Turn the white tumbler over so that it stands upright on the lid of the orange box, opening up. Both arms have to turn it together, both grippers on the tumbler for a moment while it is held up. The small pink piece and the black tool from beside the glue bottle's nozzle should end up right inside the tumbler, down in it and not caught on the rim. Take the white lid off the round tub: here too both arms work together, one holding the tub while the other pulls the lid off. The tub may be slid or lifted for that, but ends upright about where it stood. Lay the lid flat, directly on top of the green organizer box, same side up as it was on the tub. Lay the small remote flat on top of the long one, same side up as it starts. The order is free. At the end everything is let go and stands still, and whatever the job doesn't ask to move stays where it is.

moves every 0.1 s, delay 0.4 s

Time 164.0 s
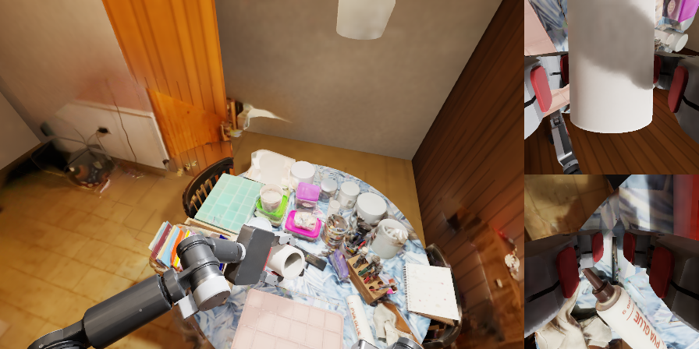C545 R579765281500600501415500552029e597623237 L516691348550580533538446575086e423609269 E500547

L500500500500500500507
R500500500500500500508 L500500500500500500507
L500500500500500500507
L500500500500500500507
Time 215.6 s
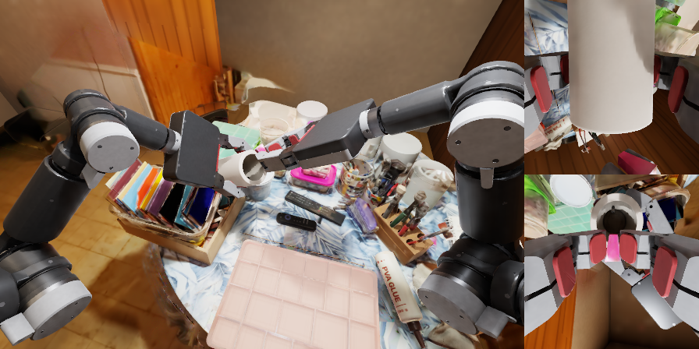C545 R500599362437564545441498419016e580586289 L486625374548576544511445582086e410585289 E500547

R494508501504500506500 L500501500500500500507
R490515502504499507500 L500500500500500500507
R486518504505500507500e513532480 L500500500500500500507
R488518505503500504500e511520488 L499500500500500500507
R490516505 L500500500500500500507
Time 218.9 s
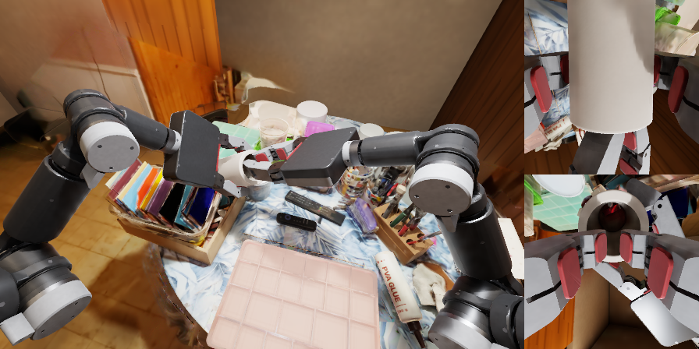C545 R492609366431553549442498419023e584600282 L486625374548576544511444582086e410585289 E500547

L500500500500500500507
R500501500500500500506 L500500500500500500507
R500501500500500500505 L500500500500500500507
L500500500500500500507
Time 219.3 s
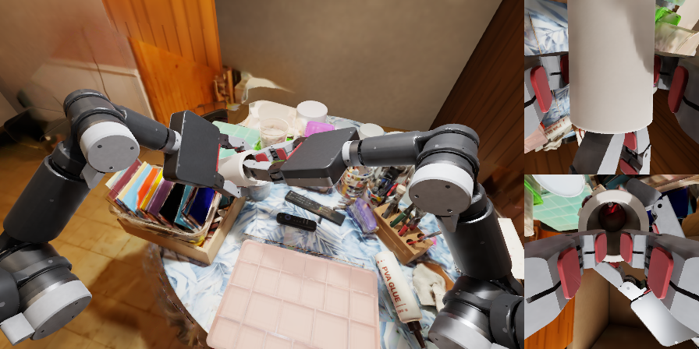C545 R492609366431553549442498419023e584600282 L486625374548576544511444582086e410585289 E500547

L500500500500500500507
R500500500500500500506 L500500500500500500507
L500500500500500500507
L500500500500500500507
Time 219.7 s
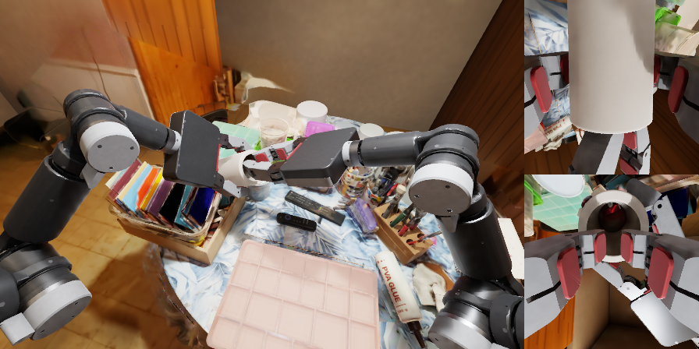C545 R492609366431553549442498419024e584600282 L486625374548576544511445582086e410585289 E500547

L500501500500500500507
L500501500500500500507
R500500500500500500506 L500500500500500500507
L500500500500500500507
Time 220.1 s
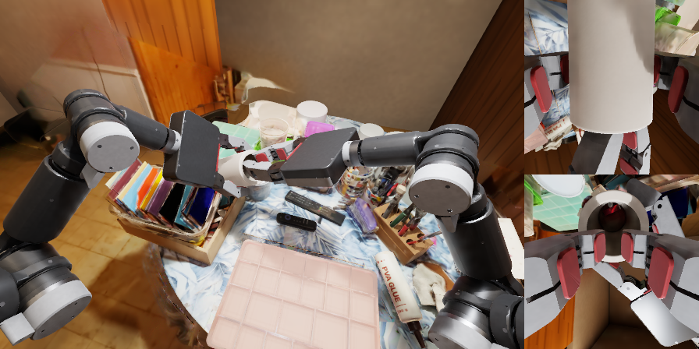C545 R492609366431553549442498419025e584600282 L486625374548576544511444582086e410585289 E500547

L500500500500500500507
L500500500500500500507
R500500500500500500505 L500500500500500500507
L499500500500500500507
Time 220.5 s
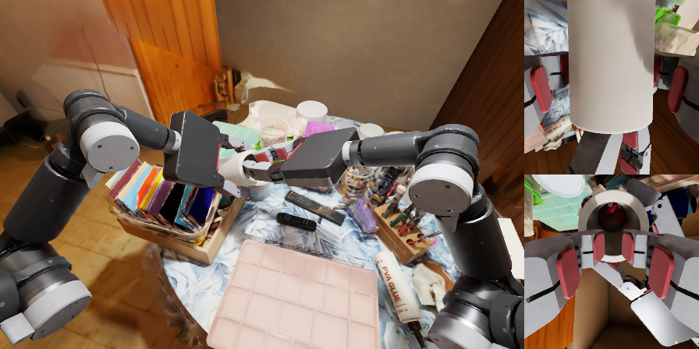C545 R492609366431553549442498419026e584600282 L486625374548576544511445582086e410585289 E500547

L500500500500500500507
L500500500500500500507
R500499500500500500506 L500500500500500500507
R501499500 L500500500500500500507
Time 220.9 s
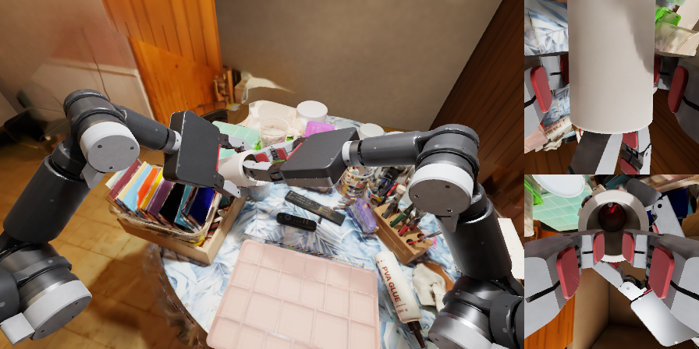C545 R492609366431553549442498419027e584600282 L486625374548576544511445582086e410585289 E500547

R505496496 L500500500500500500507
R509492493e509499503 L500500500500499500507
R515485490500500500506e511497504 L500500500500499500507
R520481487 L500501500500500500507
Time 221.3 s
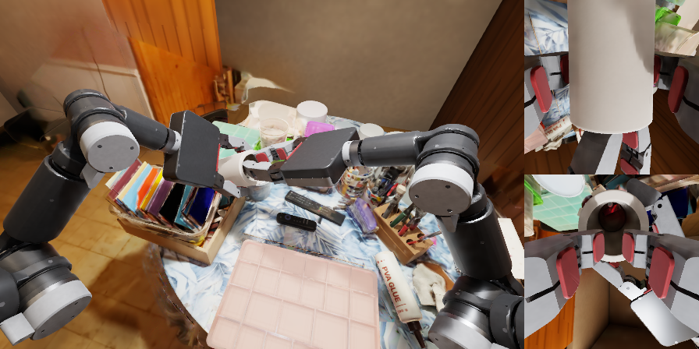C545 R492609366431553549442498419027e584599282 L486625374548576544511445582086e410585289 E500547

R517483490 L500500500500500500507
R514486492 L500500500500500500507
R507493495501500500507 L500500500500500500507
R501498499 L500500500500500500507
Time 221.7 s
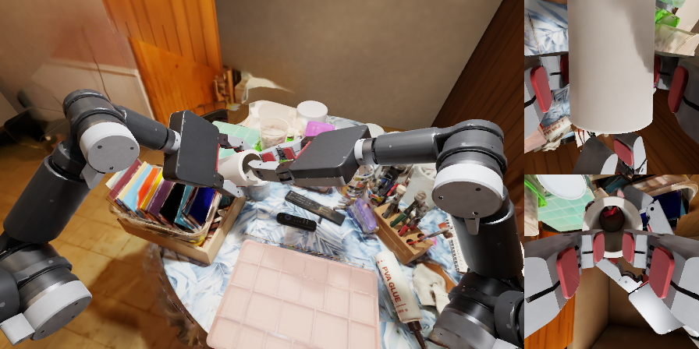C545 R497605362431554548442498419027e587599283 L485625374548576545510444583086e410585289 E500547

L500500500500500500507
L500500500500500500507
R500500500500500500506 L500500500500500500507
L499500500500500500507
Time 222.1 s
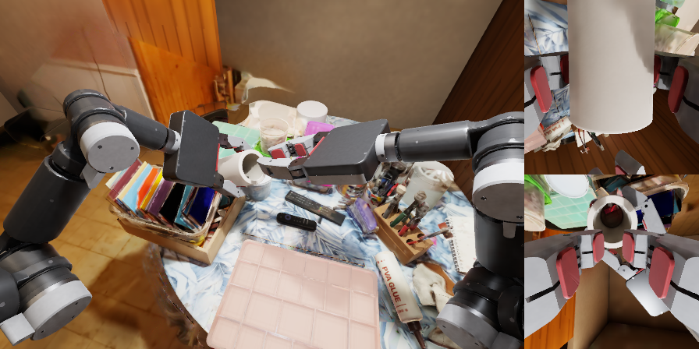C545 R501600359430553549442498419028e589598284 L485625374548576545511444582086e410585289 E500547

L500500500500500500507
L500500500500500500507
R500500500500500500505 L500501500500500500507
R500500500500500500505 L500500500500500500507
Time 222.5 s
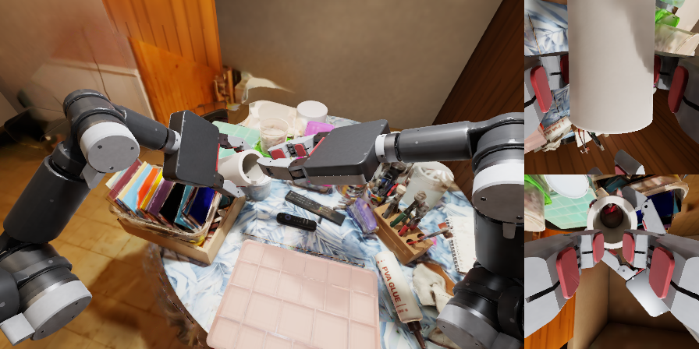C545 R501600359430553549442498419029e589598284 L485625374548576545511444582086e410585289 E500547

L500500500500500500507
L500500500500500500507
R500500500500500500505 L500500500500500500507
R500500500500500500505 L500501500500500500507
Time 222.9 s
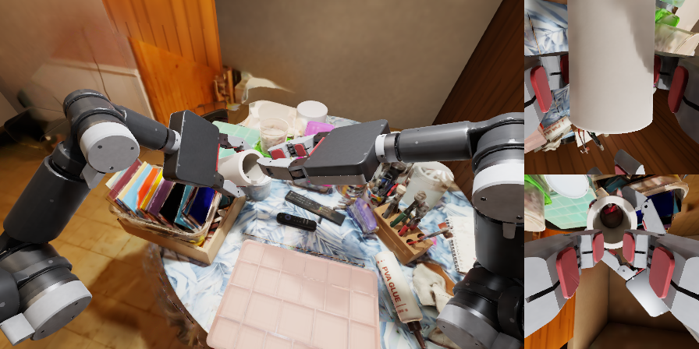C545 R501600359430553549442498419030e589598284 L486625374548576545511444582086e410585289 E500547

L500500500500500500507
L500500500500500500507
L500500500500500500507
R500500500500500500508 L499500500500500500507
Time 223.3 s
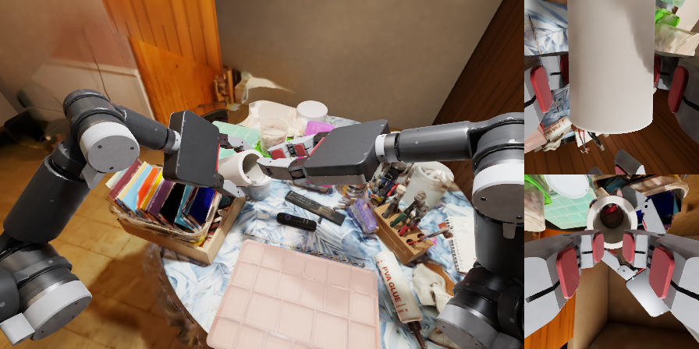C545 R501600359430553549442498419030e589598284 L486625374548576545511444582086e410585289 E500547

L500500500500500500507
L500500500500500500507
L500501500500500500507
R500500500500500500505 L500500500500500500507
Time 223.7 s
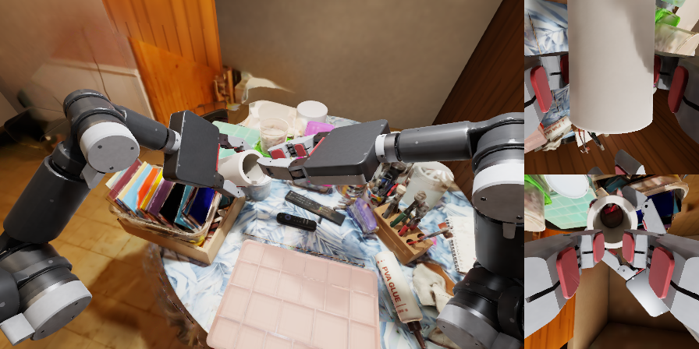C545 R501600359430553549442498419030e589598284 L486625374548576545511445583086e410585289 E500547

L500500500500500500507
L500500500500500500507
R500500500500500500505 L500500500500500500507
R500500500500500500505 L500500500500500500507
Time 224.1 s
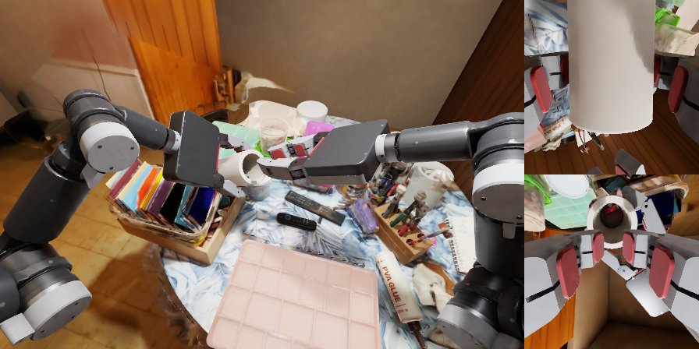C545 R501600359430553549442498419030e589598284 L486625374548576545511445583086e410585289 E500547

L500500500500500500507
L500500500500500500507
L500500500500500500507
R500500500500500500507 L500500500500500500507
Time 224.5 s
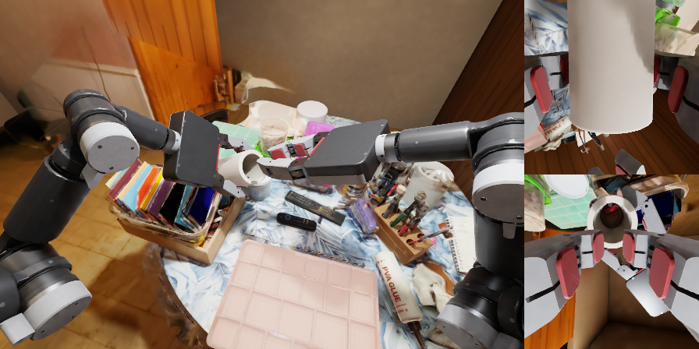C545 R501600359430553549442498419030e589598284 L486625374548576545511445583086e410585289 E500547

L500500500500500500507
L500500500500500500507
L500500500500500500507
R500501501500500500508 L500501500500500500507
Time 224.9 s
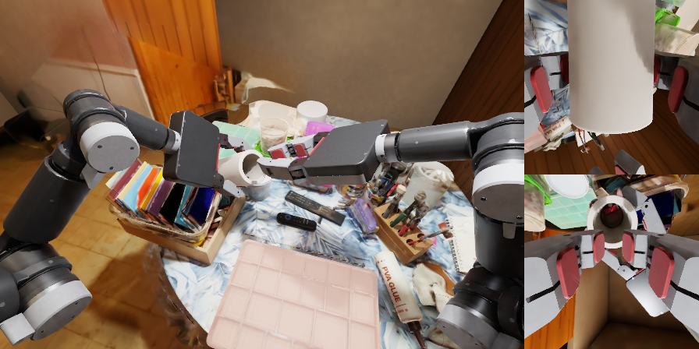C545 R501600359430553549442498419030e589598284 L486625374548576545511445583086e410585289 E500547

R500500500 L500501500500500500507
L500500500500500500507
L500500500500500500507
R500500501500500500506 L500500500500500500507
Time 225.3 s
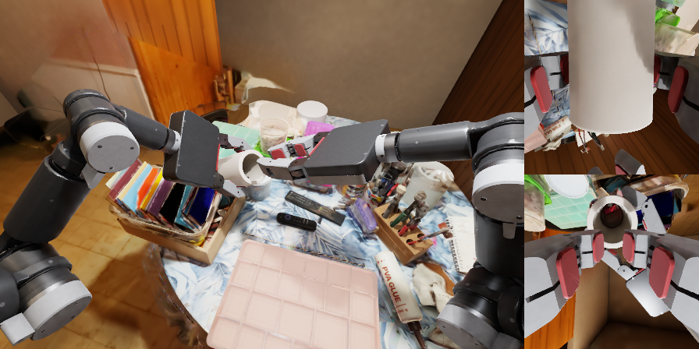C545 R501600359430553549442498419031e589598284 L486625374548576545511445583086e410585289 E500547

L499500500500500500507
L500500500500500500507
L500500500500500500507
R500500500500500500505 L500500500500500500507
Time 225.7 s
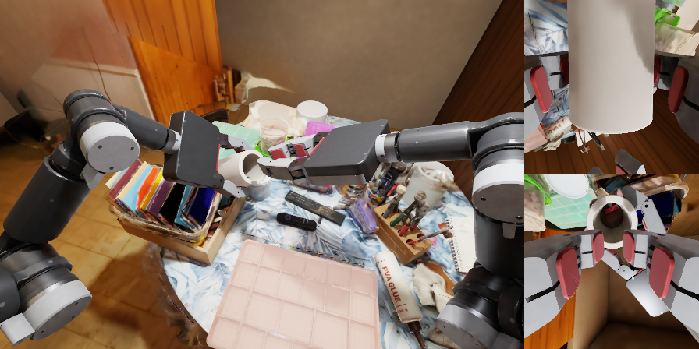C545 R501600359430553549442498419030e589598284 L486625374548576544511445583086e410585289 E500547

L500500500500500500507
L500500500500500500507
L500500500500500500507
R500500500500500500505 L500500500500500500507
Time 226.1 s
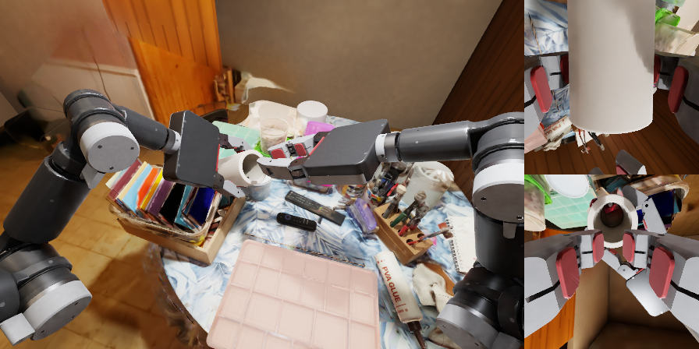C545 R501599359430553549442498419030e589598284 L486625374548576544511445583086e410585289 E500547

L500500500500500500507
L500500500500500500507
L500500500500500500507
R500501500500500500506 L500500500500500500507
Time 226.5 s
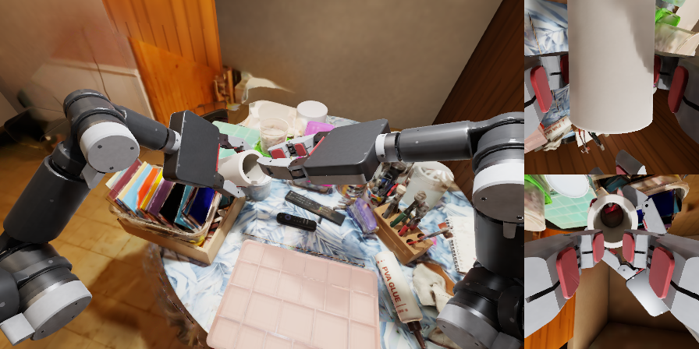C545 R501599359430553549442498419030e589598284 L486625374548576544511445583086e410585289 E500547

L500500500500500500507
R506495495500500500540 L500501500500500500507
R513490491500500500540 L500500500500500500507
R524494487499498499540 L500500500500500500507
